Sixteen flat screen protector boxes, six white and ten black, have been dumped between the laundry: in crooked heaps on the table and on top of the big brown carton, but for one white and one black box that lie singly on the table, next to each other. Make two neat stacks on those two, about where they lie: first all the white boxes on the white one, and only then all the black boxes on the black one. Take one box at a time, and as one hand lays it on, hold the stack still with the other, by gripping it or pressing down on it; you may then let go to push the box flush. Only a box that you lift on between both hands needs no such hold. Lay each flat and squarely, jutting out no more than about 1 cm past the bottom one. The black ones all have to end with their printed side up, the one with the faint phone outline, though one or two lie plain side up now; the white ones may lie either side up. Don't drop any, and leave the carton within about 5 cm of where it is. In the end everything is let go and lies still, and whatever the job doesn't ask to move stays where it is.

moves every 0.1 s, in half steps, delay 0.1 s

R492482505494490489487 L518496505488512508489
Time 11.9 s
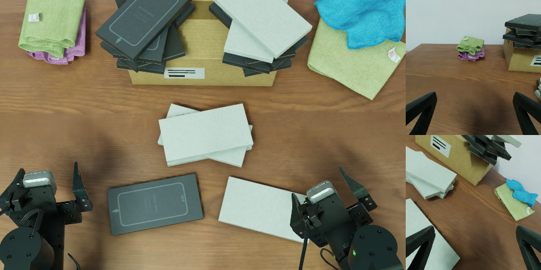C570 R551689294477540589580456541091 L431682301486524596599505513091

R485464511489480479487 L534490507476526517489
R468448526482462463474 L551484513461542528478
R460438538481450456479 L565468521460556538482
R446448561479436453468 L578472530458570542474
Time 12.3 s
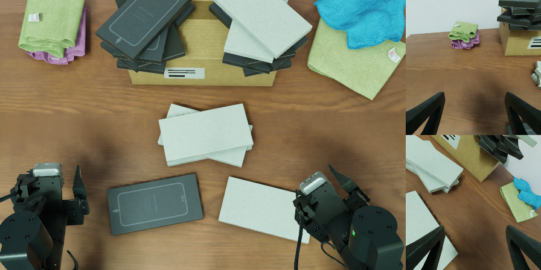C570 R549687296474553581570453554064 L434685302493542590599512501068

R440458578479428453477 L583480536458576542482
R437478596482422459468 L585486541461582539473
R437492607485420466478 L587490547464588533481
R443516609489424474475 L591500552466592526473
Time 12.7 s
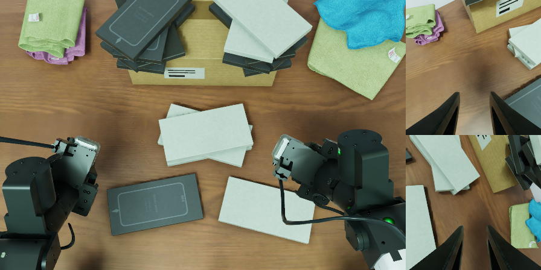C570 R541684310466573559536453580020 L446686307513570570589523461032

R446532608492426482484 L596508556469594520481
R450546601495430490500 L601524554472596513483
R456556597495434496500 L602532552474598507492
R465562579498444499500 L596542546478590500500
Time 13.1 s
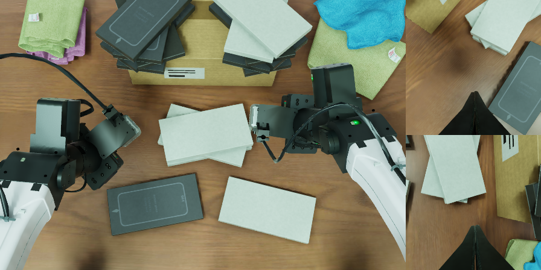C570 R533693328458583536501460592000 L459694315529588536561512422000

R470560566501454503500 L589552541483582494500
R480546541502466505500 L568544530493560491500
R486536531504478506500 L550536521500544489500
R490514520506486507500 L532510517505528491500
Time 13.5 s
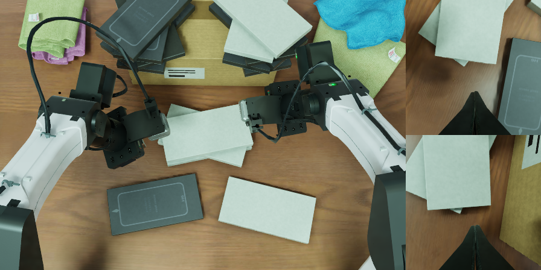C570 R530706336453585523481465592000 L470706320537592510531498405000

R494500517506492507500 L525492518508518490500
R495492513504494506500 L521484517507512492500
R498494512502496505500 L519484516507510492500
R498494512 L518486515507510492500
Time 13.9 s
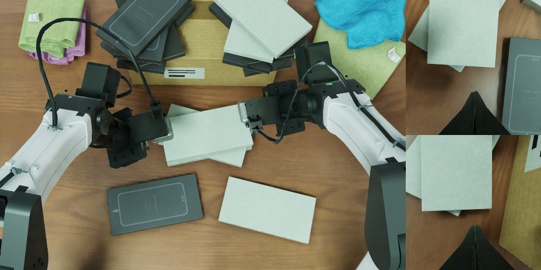C570 R529707337452585523478463590000 L472708320539592508525498403000

R498494512 L518486515507508494500
R498494510 L515490512505506493500
R498496506 L510494506503504497500
L506498502
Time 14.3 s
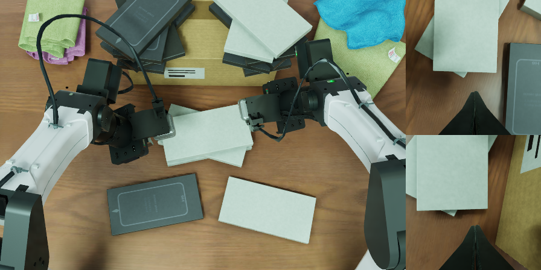C570 R529707338450584523478462590000 L473706321541591508522499402000

hold
hold
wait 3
R503520497 L499520497498500499500
R505536493498502499500 L498534493496502500500
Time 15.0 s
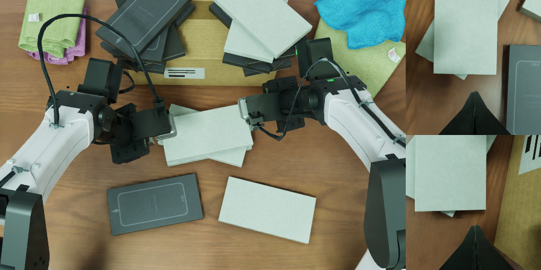C570 R529706339449583523478462590000 L474706322542590509521500402000

R507544488 L498542484493502502500
R503550480492502499500 L497544480491502501500
R500546483494500500500 L498544478493502502500
R498542484 L498542478493500502500
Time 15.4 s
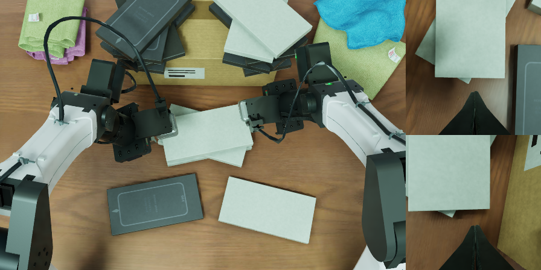C570 R529711339450583524478461589000 L475710324542590510520501402000

R498534482 L497534475491500501500
R494528483 L497528480491500501500
R491526486 L500528483493500502500
R489526485 L502526484
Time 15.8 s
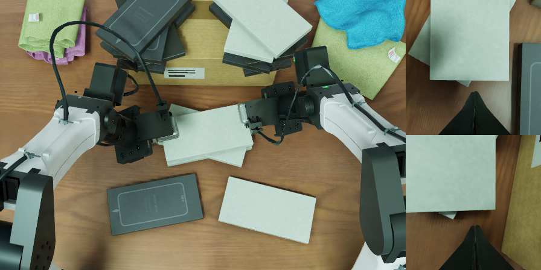C570 R529714340449583524478461589000 L475713324542590510520501402000

R488524482 L506522483
R486520482496502499500 L506518483493498502500
R488518482 L504516484493496502500
R489518479 L499514485493496502500
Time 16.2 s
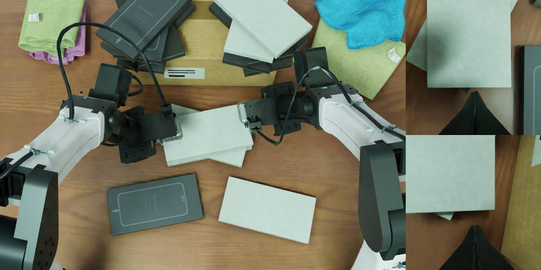C570 R529715340449582525478460589000 L477714324543590510518502402000

R491516479494502498500 L495514485493496502500
R492514482 L493514484493496502500
R492514482 L493512484493496502500
R492514482 L493512484493494502500
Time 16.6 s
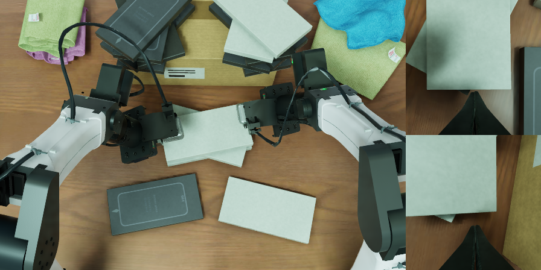C570 R528715340449583524479460589000 L477715324543590510518502402000

R494510487 L495512485493496502500
R498504493 L494510489496496500500
L496506494
L497504497
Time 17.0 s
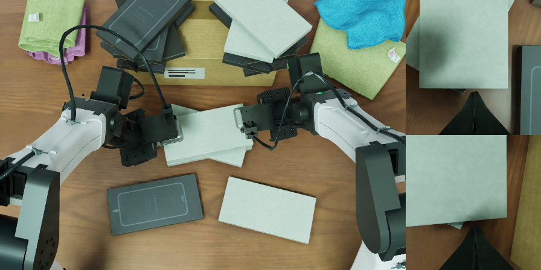C570 R527717338450583523479463590000 L477716323542590508519500402000

R501496503
R499494502
R499494502
R499494502
R499494502
R499494502
R499496502
R499496502
R499496502
R499496502
R499496502
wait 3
R494500500 L504500501
R488502498 L508500501
R483502494 L513500505
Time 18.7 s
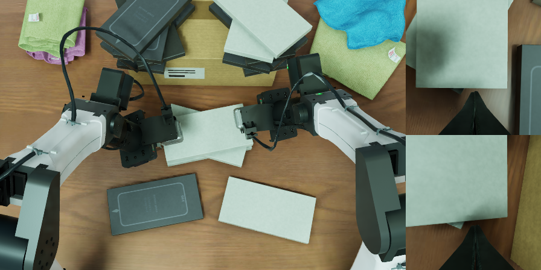C570 R527717338450583524478462590000 L477716323542590508520500402000

R484502487496500500500 L519500507501500498500
R479504481494498504500 L527500508501504496500
R471506476493496508500 L532498510503506493500
R465504474491492512500 L537494510502506490500
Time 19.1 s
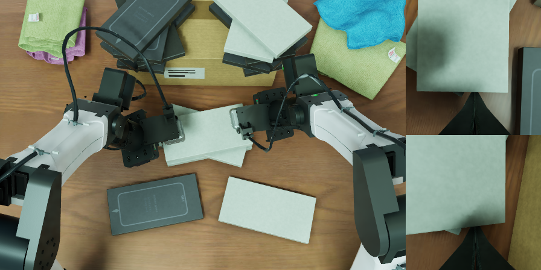C570 R525717338451584524478461589000 L477716323542590509521500402000

R460504470490490513500 L540490507502508488500
R460502471490490513500 L540488507501508487500
R460502470490490513500 L538484506501508487500
R459474480494490515500 L538460506503508486500
R457444490499490515500 L538438506505508487500
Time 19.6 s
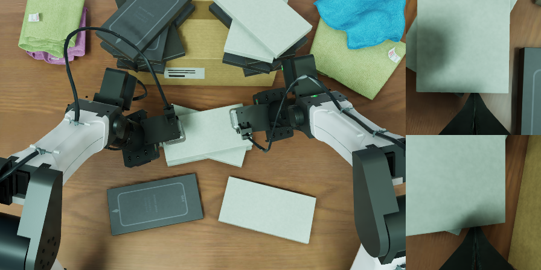C570 R525717338451584525479461590000 L478717323542590508521500402000

R472438478496494516500 L544420504506510485500
R488440470494498515500 L550404509512512485500
R516450446494508515500 L572404502515522482500
R541466426494518515500 L592414490516530481500
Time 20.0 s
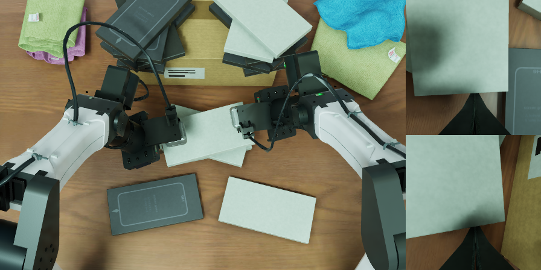C570 R526709335451583526480460589000 L479712319541591503518495402000

R562486400492526514500 L609440473511538483500
R569500389490528513500 L617460464506542483500
R571510384490530513500 L623468464507544481500
R571518382490530513500 L628474464508544479500
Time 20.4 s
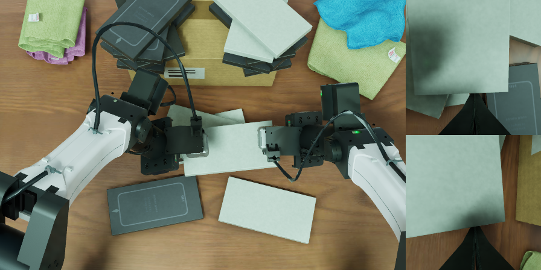C570 R540706320456583534495460591000 L491709313541591497502496400000

R564526383492528514500 L627484461505544481500
R558530388492526516500 L628490457503544480500
R544532403494520517500 L615494463503538480500
R530530422496514516500 L603496467503534482500
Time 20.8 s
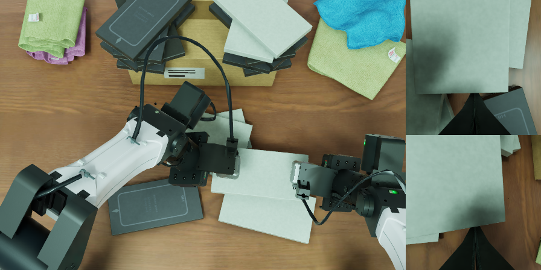C570 R556709302464583542515460591000 L506711305541591490483497402000

R504520452498502516500 L576488480501524481500
R485510473498494516500 L559478493501518481500
R473504485497490518500 L547472501501512481500
R471502487497490518500 L544472502503512482500
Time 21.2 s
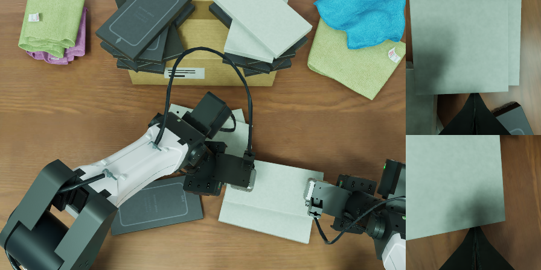C570 R561712296468583545522460589000 L511714302540591487475497403000

R471502487497492518500 L544472502500512483500
R471502487495492518500 L544472502500512483500
R470500488497492518500 L539474498500510483500
R469500490497490518500 L538472495500508483500
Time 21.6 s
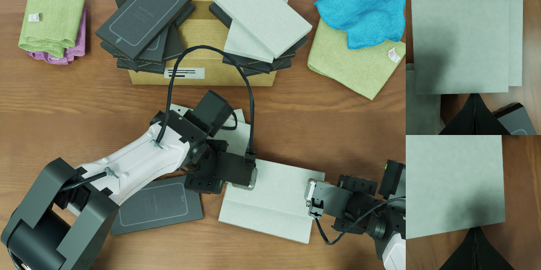C570 R561712295468583545522460589000 L512714303540591487474498403000

R469500490497490518500 L538474495500508483500
R463504473497492518500 L528476477499508485500
R459506461495494518500 L520478460498510484500
R458506460495494518500 L516478453497510486500
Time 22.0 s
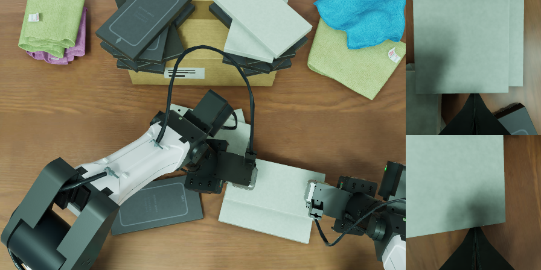C570 R561713294468584545522460589000 L512714302540591487474498404000

R460508465497494518500 L517476451498508484500
R461510468495496518500 L520476459498508484500
R462512466495496518500 L520480460498508484500
R464510471495496518500 L522478466498506484500
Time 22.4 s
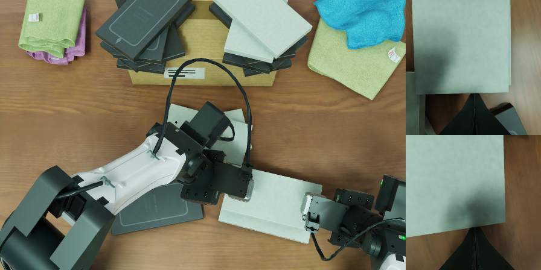C570 R559714289468583545522460589000 L510715297540591486472498404000

R464512476495494518500 L522478470498506484500
R467512481498494516500 L522480472497506486500
R467516481496494516500 L523482473497506486500
R468514483498494516500 L523482474498506484500
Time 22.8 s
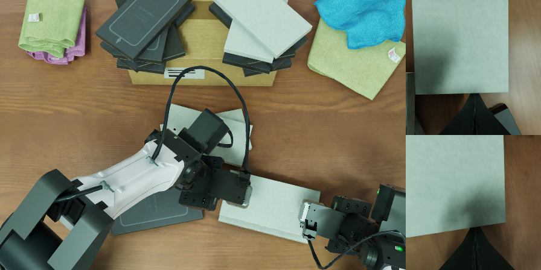C570 R559716286469583546523460589000 L509717295540591486471498404000

R468508488498494516500 L524478477498506484500
R469504490498494516500 L525474480498504484500
R471500493498494516500 L526472482498504484500
R472498495500494517500 L528470483498504484500
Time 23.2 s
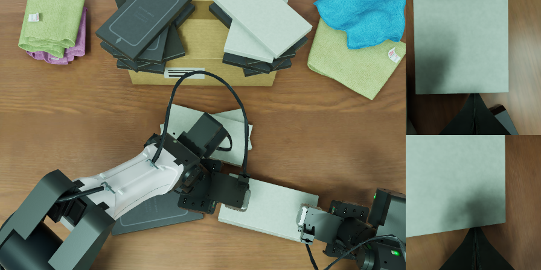C570 R558718285469583545523460589000 L509718294540591486471498404000

R472498495501494515500 L528470483497504486500
R472496495501494515500 L528470483497504486500
R472496495498494516500 L527470485498504484500
R472496495498492516500 L527470485498506484500
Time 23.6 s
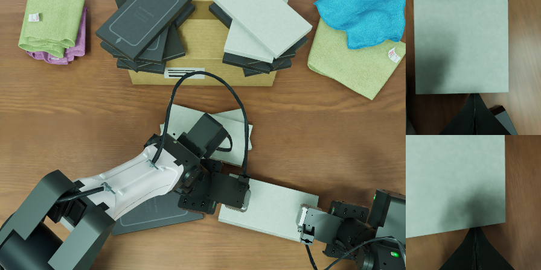C570 R558718285469583546523460589000 L509718294540591486471498404000

R472496495498492516500 L527470485498506484500
R470502495498492516500 L526482482496504488500
R471506493495492518500 L522494481494504489500
R471510493495492518500 L522498481494504489500
R469512490495492518500 L523500479494506489500
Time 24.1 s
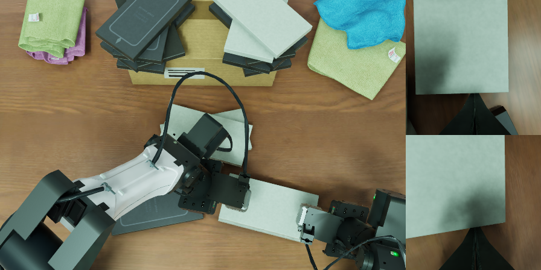C570 R558719285469583546523460589000 L509718294540591486471498404000

R469510490498492516500 L523498479492506488500
R469508490498492516500 L523500479491506490500
R488508491495498509500 L502506490494500498500
R507510492493504502500 L480514501498496506500
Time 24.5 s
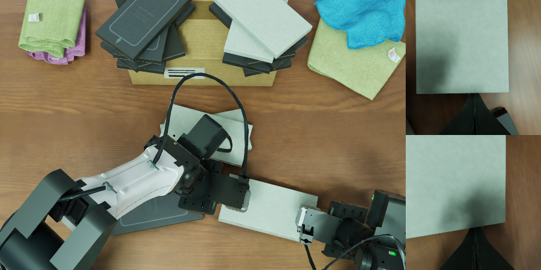C570 R558720285469583546523459588000 L509719294540591486471498404000

R516500498496504500500 L473504504
R523490502499502502500 L467496507501496503500
R526476506 L473476515504498500500
R524460509 L479458522508500497500
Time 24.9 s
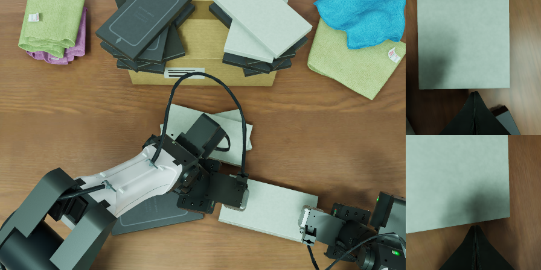C570 R560721284469584545525462589000 L508720295540591486472498404000

R518450509506496496500 L486448514506502496500
R512446509508496497500 L493444508505502498500
R508448507508496497500 L497450501503504499500
R505452508506498496500 L500456500
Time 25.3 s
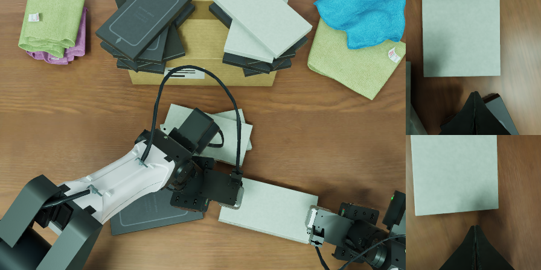C570 R562715283469584545524461589000 L505715294539591485472496404000

R507466509504498495500 L503466503
R509476510 L500474506
R508486507 L501478509
R508488507 L500480506
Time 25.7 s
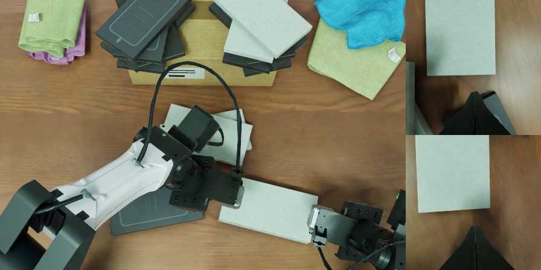C570 R562711283469583546523460589000 L505712294539591484471496404000

R508488507 L500480506
R508488507 L499480508
R506492507 L501484509
R504498501 L500492506
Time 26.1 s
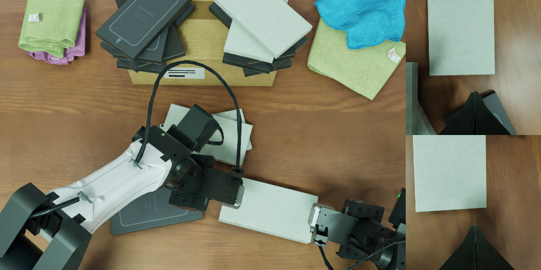C570 R562710284469583547522459588000 L506710294540591485471497404000

hold
R504502500
hold
hold
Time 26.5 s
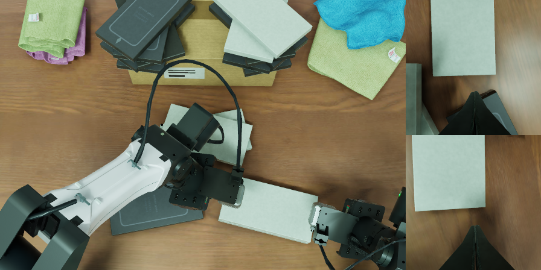C570 R562710284469583546522459589000 L506710294540590486470498405000

hold
hold
R489484524494500504500 L478502528507498498500
R477468549488498508500 L462504554515498495500
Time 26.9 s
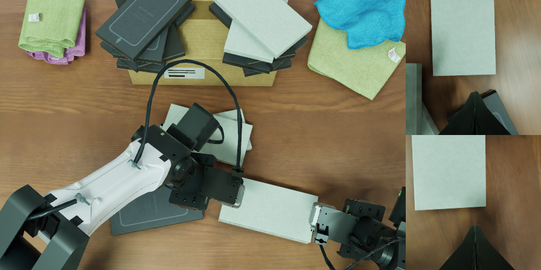C570 R562709284470584545522460589000 L506710295540591486470499405000

R457458578479502515500 L441500591528498489500
R445456592471508519500 L430496608535500486500
R426470596467512519500 L419504610539502489500
R415482598466516517500 L414514606538506491500
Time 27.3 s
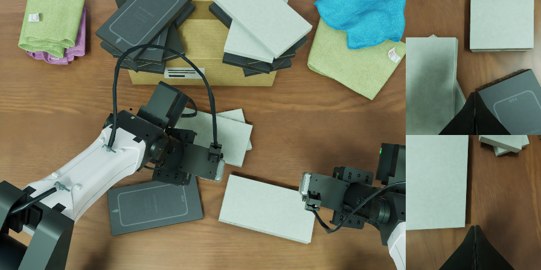C570 R553702299461587530518476595000 L495707314547588506476520405000

R403498589467516513500 L416502613542508491500
R397508584468518511500 L419490621546510488500
R404524566472516506500 L432504603539512489500
R413534552474516505500 L448516585533514491500
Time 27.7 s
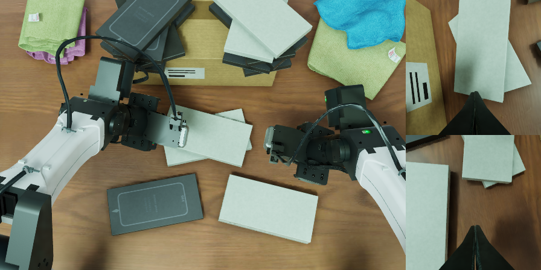C570 R538703312457589517520491598000 L482703333551581529479544413000

R444538530481514504500 L470538544517514494500
R465538519489514502500 L486548520507512494500
R484524507493510502500 L499542504500508496500
R490512503496508500500 L500534494495506496500
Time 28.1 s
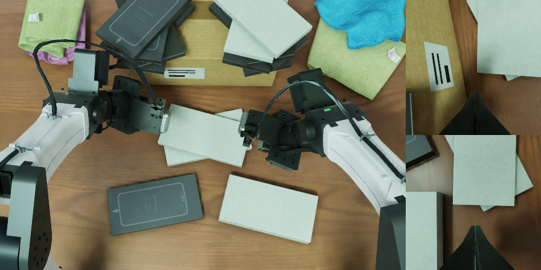C570 R529709318457590510524500597000 L476705343554575538476557421000

R494504500 L501530487493504495500
R493502502 L501532487491502496500
R493502502 L500532489491500496500
R495502502 L499532487491500496500
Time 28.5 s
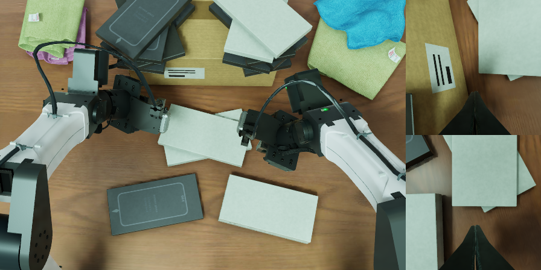C570 R529710318457590510526502597000 L476705343555574538475558423000

R496502500 L498528489491500496500
L498522489493500497500
L501512492
L500506494
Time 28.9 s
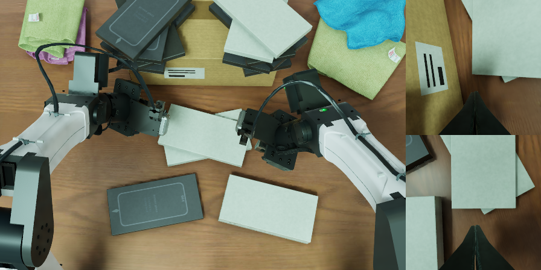C570 R528709318457590511527501596000 L476708342556575535476556421000

hold
hold
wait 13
R503520497 L498518499
R505536498 L497534497497498501500
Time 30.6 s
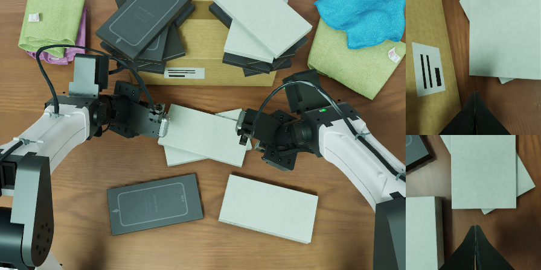C570 R528710318457589511527501596000 L476709342557574535476556421000

R506538496496498499500 L497540492
R504532495 L499540491
R502524501 L501532496
R500522500 L503530497
